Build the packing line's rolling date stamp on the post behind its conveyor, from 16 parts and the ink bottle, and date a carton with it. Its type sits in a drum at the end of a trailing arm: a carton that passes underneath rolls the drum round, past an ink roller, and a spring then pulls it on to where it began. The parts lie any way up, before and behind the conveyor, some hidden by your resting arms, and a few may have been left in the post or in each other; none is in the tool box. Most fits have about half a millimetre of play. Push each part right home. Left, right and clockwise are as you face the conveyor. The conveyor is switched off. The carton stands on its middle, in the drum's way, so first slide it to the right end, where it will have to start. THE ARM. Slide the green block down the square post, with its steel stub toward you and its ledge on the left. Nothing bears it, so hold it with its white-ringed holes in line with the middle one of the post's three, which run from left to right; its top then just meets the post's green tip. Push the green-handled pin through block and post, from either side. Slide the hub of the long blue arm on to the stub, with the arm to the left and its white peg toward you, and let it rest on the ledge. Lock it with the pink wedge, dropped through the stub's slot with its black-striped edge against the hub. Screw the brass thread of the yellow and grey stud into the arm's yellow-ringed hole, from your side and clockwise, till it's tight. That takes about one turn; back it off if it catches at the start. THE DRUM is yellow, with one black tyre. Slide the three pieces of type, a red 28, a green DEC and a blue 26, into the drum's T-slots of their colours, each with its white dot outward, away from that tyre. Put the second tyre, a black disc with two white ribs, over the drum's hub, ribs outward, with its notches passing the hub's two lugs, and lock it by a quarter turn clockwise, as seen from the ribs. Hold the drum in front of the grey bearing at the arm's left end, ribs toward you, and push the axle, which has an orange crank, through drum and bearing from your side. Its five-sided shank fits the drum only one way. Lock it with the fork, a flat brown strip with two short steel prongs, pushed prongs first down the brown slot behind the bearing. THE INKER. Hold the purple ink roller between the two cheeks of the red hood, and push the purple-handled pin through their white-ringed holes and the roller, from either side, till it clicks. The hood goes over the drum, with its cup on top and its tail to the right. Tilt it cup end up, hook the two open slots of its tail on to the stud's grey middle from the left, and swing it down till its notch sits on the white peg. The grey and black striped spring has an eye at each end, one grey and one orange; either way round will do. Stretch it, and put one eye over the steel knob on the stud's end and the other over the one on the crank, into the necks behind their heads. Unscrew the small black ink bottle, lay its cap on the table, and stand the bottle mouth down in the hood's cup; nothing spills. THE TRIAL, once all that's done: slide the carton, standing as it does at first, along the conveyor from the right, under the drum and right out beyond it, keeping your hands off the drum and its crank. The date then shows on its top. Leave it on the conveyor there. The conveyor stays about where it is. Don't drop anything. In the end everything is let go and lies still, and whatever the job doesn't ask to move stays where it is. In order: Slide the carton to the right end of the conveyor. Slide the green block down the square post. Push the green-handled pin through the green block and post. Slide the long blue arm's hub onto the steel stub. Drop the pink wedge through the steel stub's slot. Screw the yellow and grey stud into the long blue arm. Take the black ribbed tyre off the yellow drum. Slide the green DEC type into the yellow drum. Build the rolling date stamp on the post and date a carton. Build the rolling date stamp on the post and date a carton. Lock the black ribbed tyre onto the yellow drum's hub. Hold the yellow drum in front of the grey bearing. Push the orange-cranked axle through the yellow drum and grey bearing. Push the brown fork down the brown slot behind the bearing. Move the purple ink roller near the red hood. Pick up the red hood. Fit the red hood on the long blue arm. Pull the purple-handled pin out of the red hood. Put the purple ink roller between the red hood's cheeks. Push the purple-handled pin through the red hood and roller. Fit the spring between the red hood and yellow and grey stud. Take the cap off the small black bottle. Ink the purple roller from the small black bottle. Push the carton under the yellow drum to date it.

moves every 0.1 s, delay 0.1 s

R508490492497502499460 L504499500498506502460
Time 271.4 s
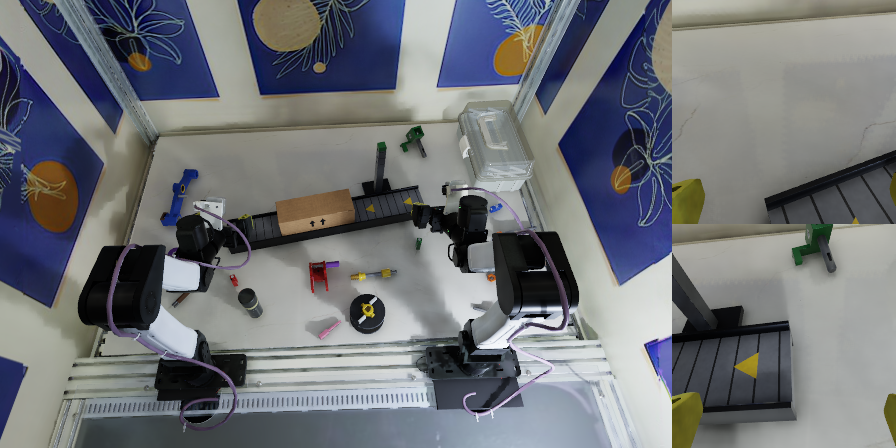C557 R558714402477544587597515518093 L421715396512540591599497488093

R516480484494504497460 L507499499497511504460
R518474482494505497475 L509497499497513504460
R523469481493506495500 L512490503499516505460
R524473481490506495500 L515485505500518505460
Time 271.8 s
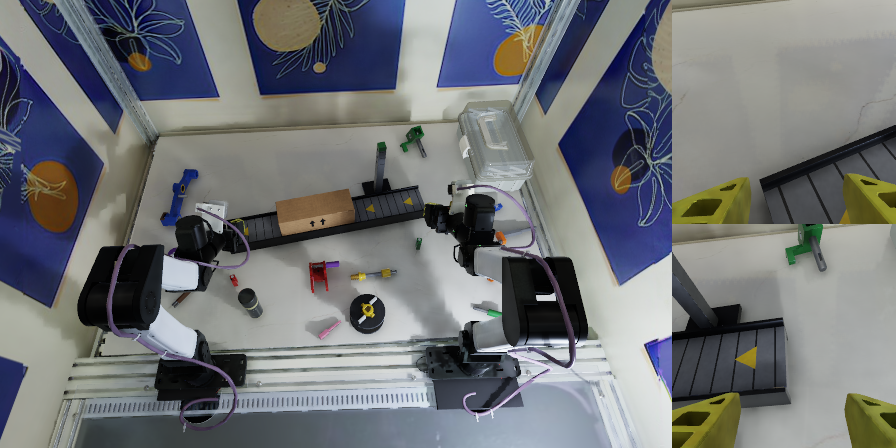C557 R561708398480547586598515515052 L422719394516546587598498483035

R527473477487507494500 L516484505500520505475
R520481482490505495500 L513486503500516504493
R519482479489505495500 L513488501500516504500
R520483474487505495500 L515489500499517504500
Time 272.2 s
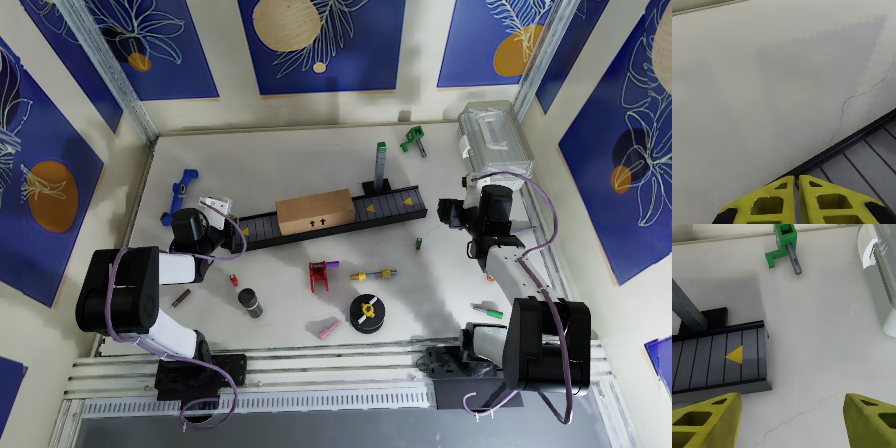C557 R567699393486554583599512509051 L424718395525550583595501470000

R525473471488507494500 L515488502499518505500
R526464469490507493500 L515486503499519505500
R525466467489507493500 L516486501499520505500
R524472464487506494500 L516488499498520505500
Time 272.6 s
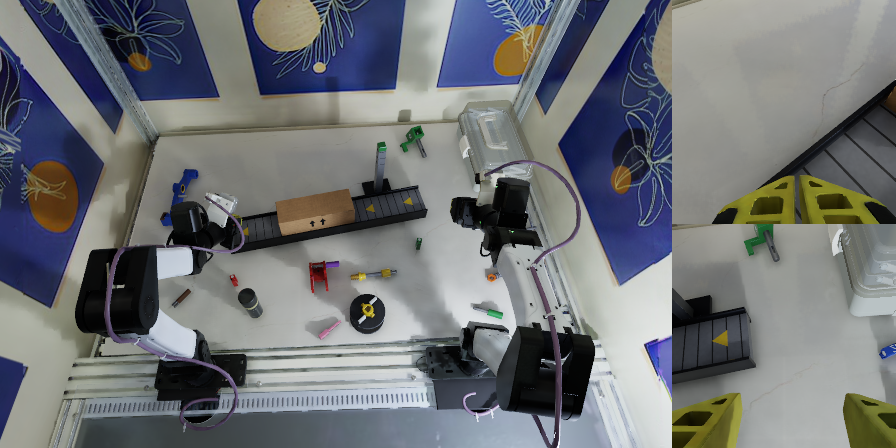C557 R574691386494562579600508501051 L427717396534554577590504457000

R524474463486506494500 L517490497497522505500
R523474463486506495500 L518490496496524505500
R516479469489504495500 L516491495496521503500
R509487478492502496500 L518495493495523503500
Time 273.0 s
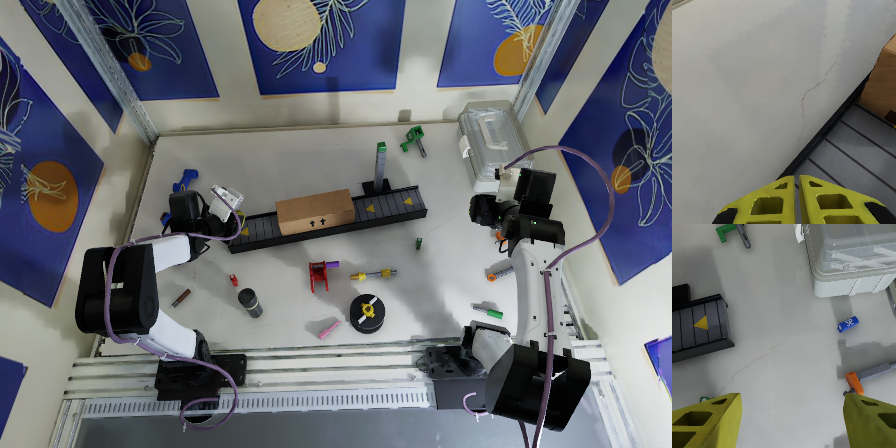C557 R581682379502570572600504494051 L431715397543559569581509442000

R503495484494501497500 L520499490493525504500
R502496490497501498500 L522499489491527504500
R503492494 L523497488491528504500
R503489497 L523498485491529504500
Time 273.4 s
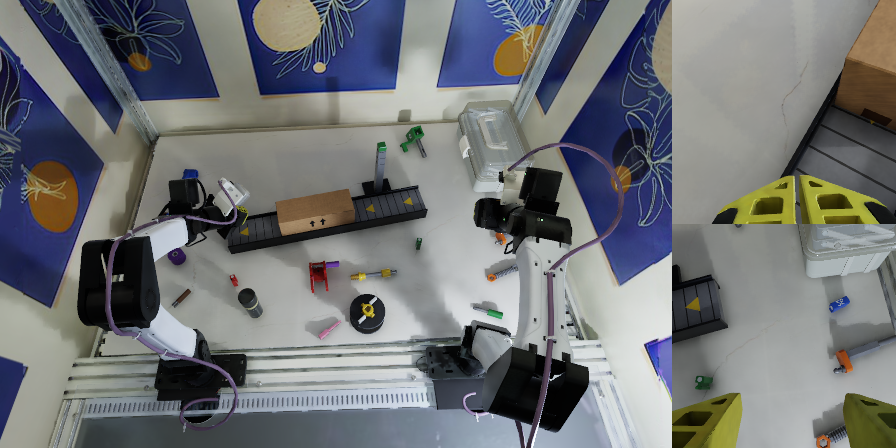C557 R582683375503575567600503493051 L434713397551564557568511428000

R503489498 L524499482490530503500
R503489498 L521501481491523501500
R502492499 L521500480491522500500
R501496499 L520500481491520500500
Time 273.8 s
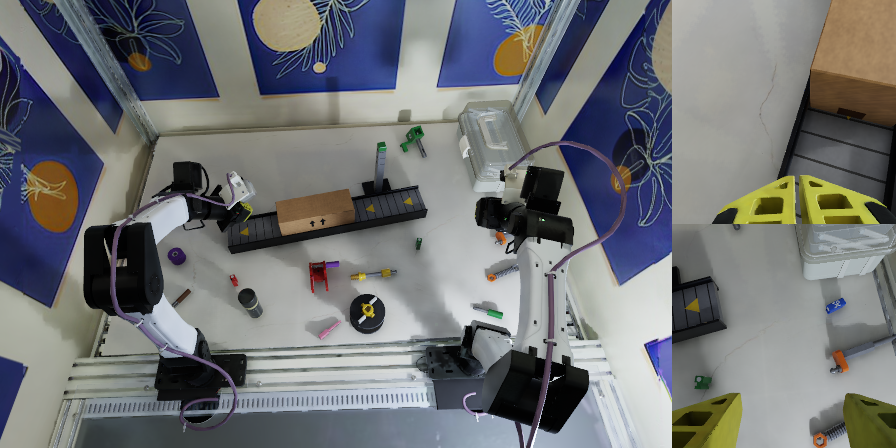C557 R583681374504574567600501492051 L437712397557571542550510414000

L520498485492520500500
L519497486492520500500
L518497484491519500500
L518497484491519500500
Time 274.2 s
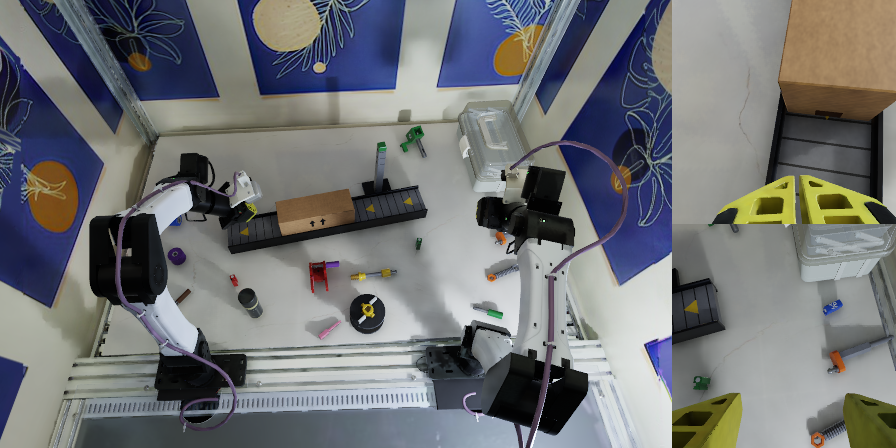C557 R583680374505574567600501492051 L441712396559575530536509407000

L516498483491516499500
L512499484492511498500
L509499485493507497500
L507499487494505497500
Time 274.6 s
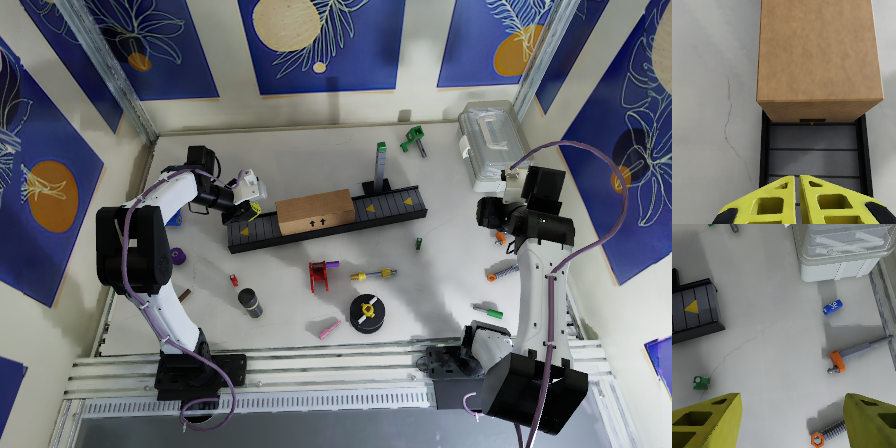C557 R583680374505574567600501492051 L443712395559578520524507403000

L507498490495504496500
L508497491496504496500
L507497493496503496500
L506497494497502497500
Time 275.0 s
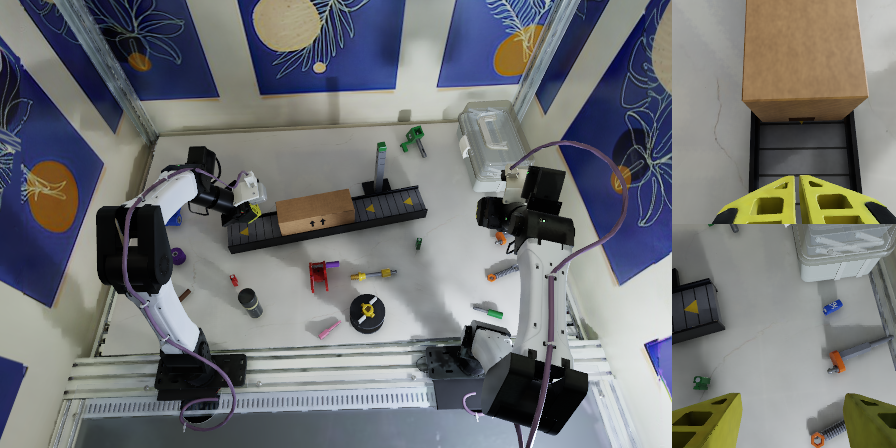C557 R583680374505574567600501492051 L444712393560578517522504403000

L504498496498501498500
L503499498
hold
hold
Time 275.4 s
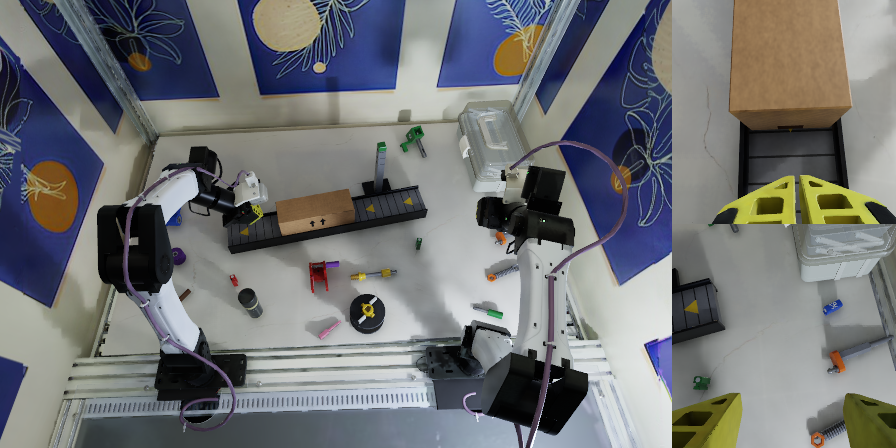C557 R583680374505574567600501492051 L445711392562577514520501402000

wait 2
L505511502
L510522504
L514530505499499501500
L514535505
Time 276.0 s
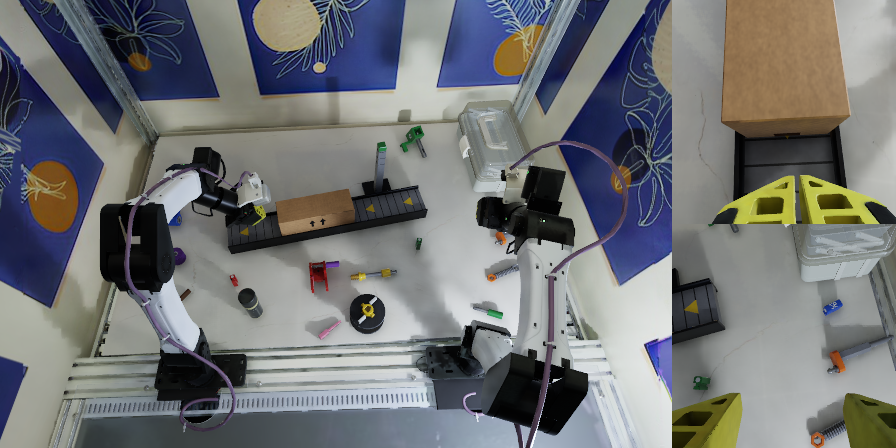C557 R583680374505574567600501492051 L447713392563577512519500402000

L513526507
L513515508501497501500
L515507510502497501500
L517506510502496501500
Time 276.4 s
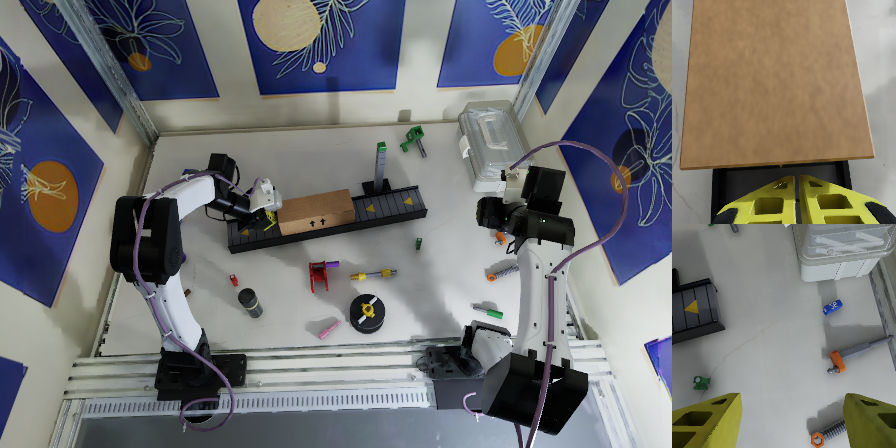C557 R583680374505574567600501492051 L453719392564577509518498402000

L523506512502496502500
L529505514503496502500
L533504517503496502500
L535501521504496502500
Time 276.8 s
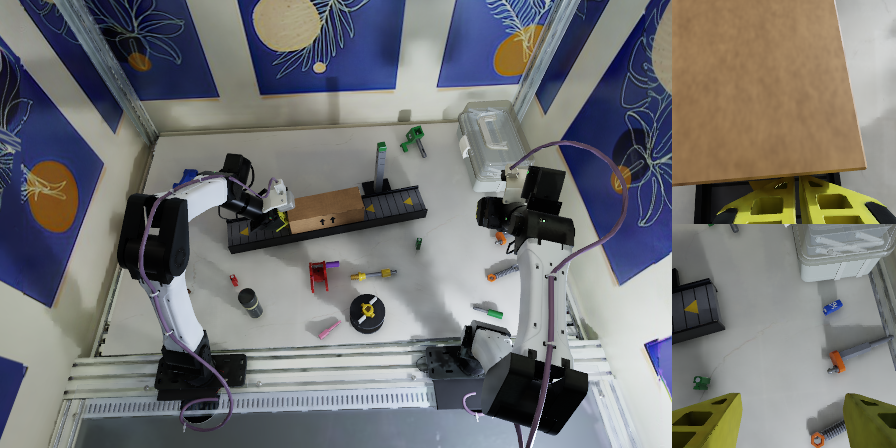C557 R583680374505574567600501492051 L462721392564577507517496401000

L535499524505495502500
L534499524505494502500
L535500523505494502500
L535500524505494502500
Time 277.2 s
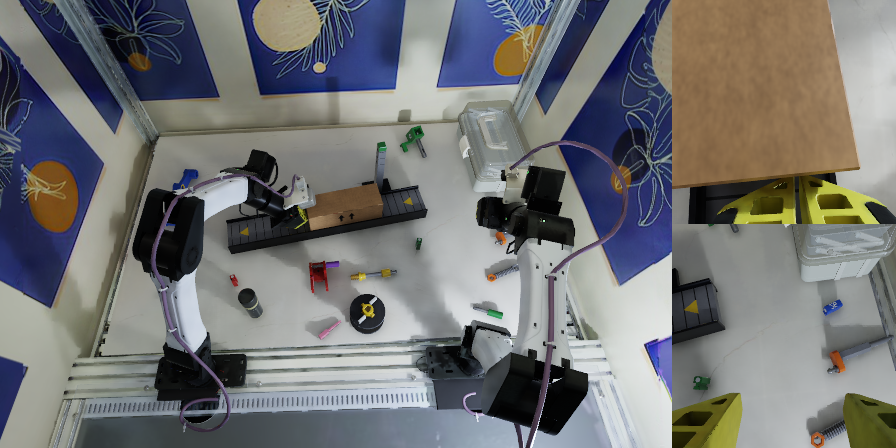C557 R583680374505574567600501492051 L474721394564577506516495401000

L536500524506494501500
L536499524506494501500
L535499524506494501500
L533498525506494501500
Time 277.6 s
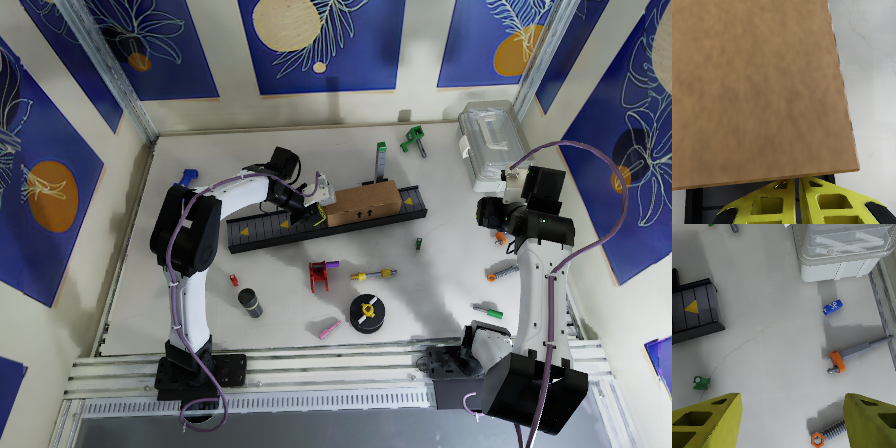C557 R583680374505574567600501492051 L486721396563577506516495401000

L525499523506494501500
L520499521506494501500
L516499520506494501500
L515499520506494500500
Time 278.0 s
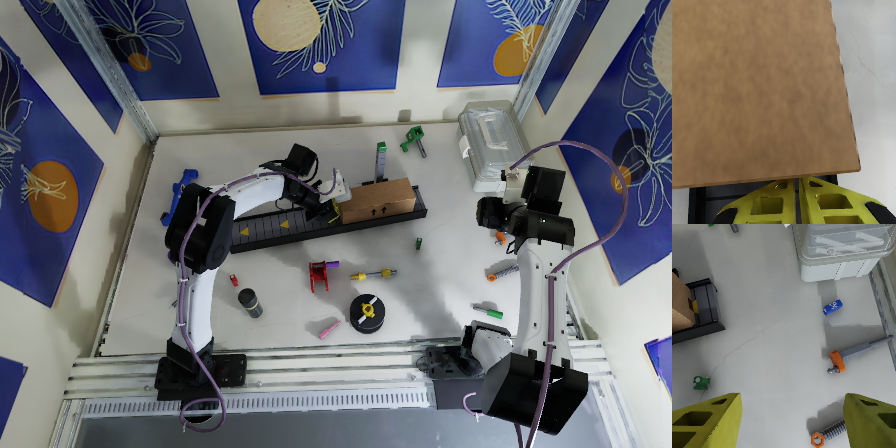C557 R583680374505574567600501492051 L495721399563577506516495401000

L514499519506495500500
L510499518506495500500
L510499518506495500500
L509499517506496501500
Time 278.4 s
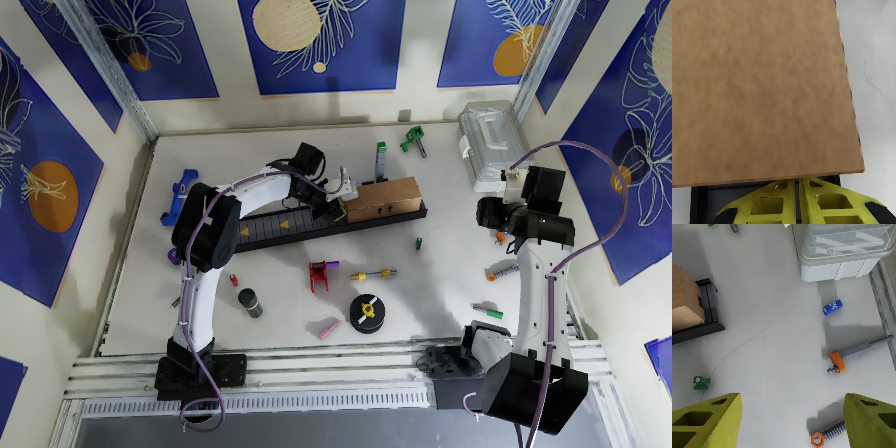C557 R583680374505574567600501492051 L499721400563577507517495402000

L511499517506496501500
L511499516506496501500
L508500515505496501500
L504501514505495501500
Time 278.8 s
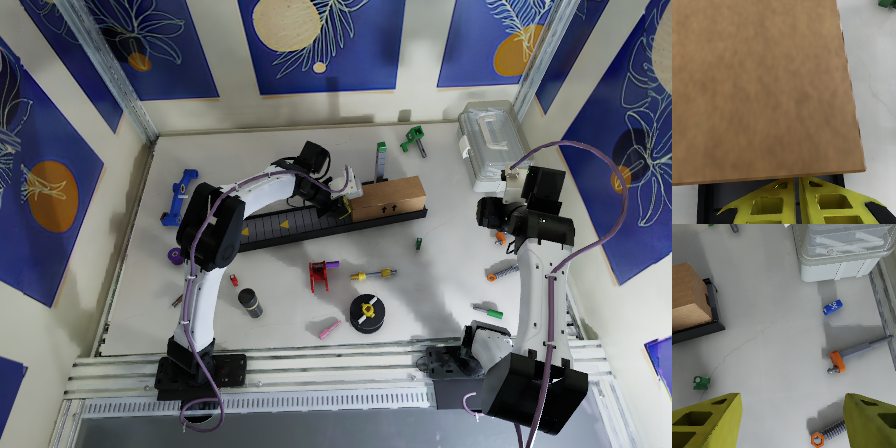C557 R583680374505574567600501492051 L502721401563577508517496402000

L502501513505495501500
L500501513505496501500
L500501513505496501500
L500501513505496501500
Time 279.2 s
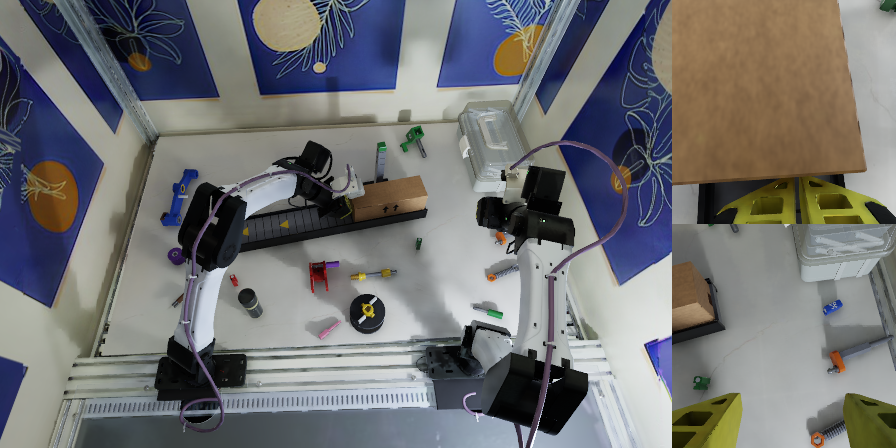C557 R583680374505574567600501492051 L502721401563577508518496402000

L501501512505496501500
L501501510504497500500
L501500506
L501500503
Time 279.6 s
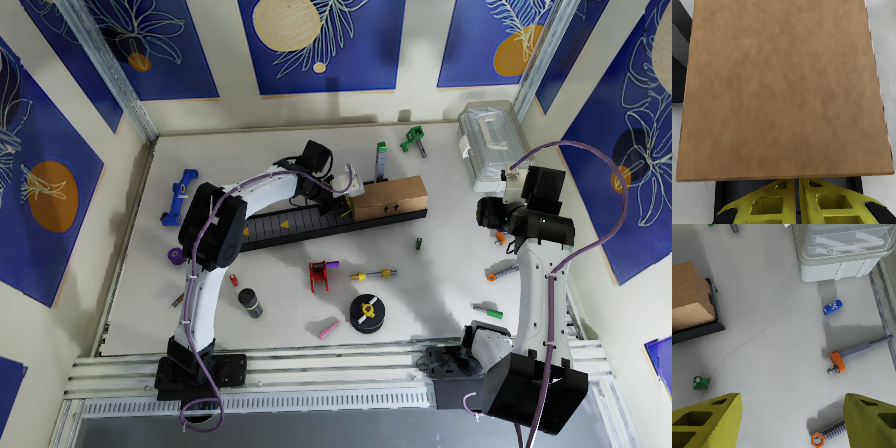C557 R583680374505574567600501492051 L502721404562578513521499402000

hold
hold
L500501498
L500502498
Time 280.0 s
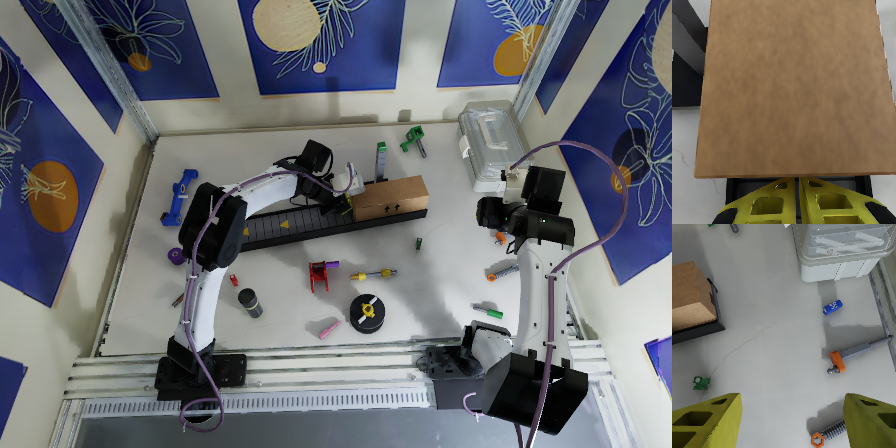C557 R583680374505574568600501492051 L503721405562577514521501402000

L499502497
L499502497
L499502497
L499502497
L499502497
L500501498
hold
